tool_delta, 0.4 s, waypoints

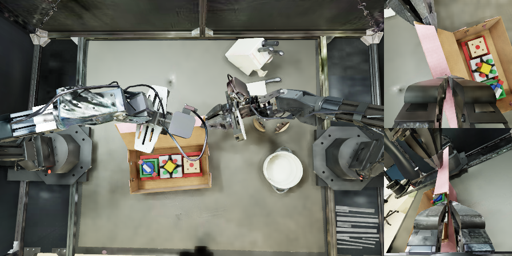R 9 687 83, -95 23 -21, -7 49 87, 2. L -79 647 74, 34 94 -9, -25 0 -97, 0. Camera 860, -3 99 10, 100 3 0

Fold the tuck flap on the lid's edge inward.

R500500500500500500498 L500501502500499500500
